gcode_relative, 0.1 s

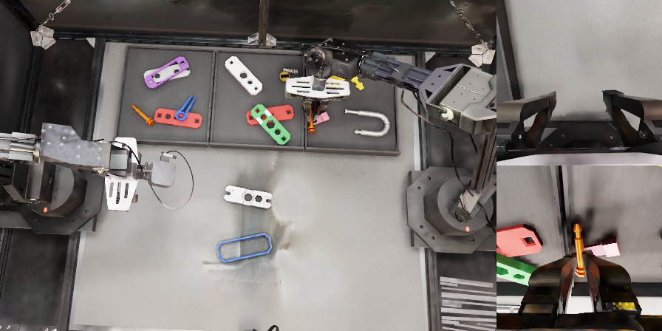R 219 -135 26, -32 1 -95, 0 -100 -1, 5. L 13 274 114, 0 1 -100, -100 -1 0, 52. Camera -164 10 1061, 23 1 -97, 5 -100 0

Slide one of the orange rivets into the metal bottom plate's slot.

T1 G91 G1 X0.0 Y0.0 Z0.0 A0.0 B0.0 C0.0 S30.3
